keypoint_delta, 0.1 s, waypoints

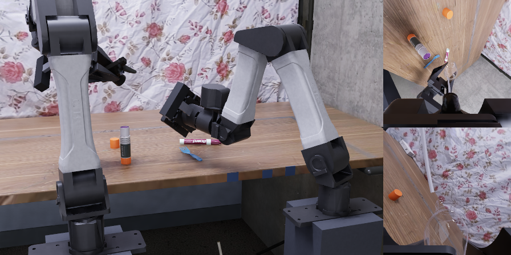R -36 319 1318, -64 -8 77, 50 -80 34, 56. L -187 183 1179, 56 61 56, -10 -62 78, 28. Camera 430, 0 26 96, 100 0 0

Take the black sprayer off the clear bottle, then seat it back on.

R500500500520468514480532486 L506486495506510480501477523
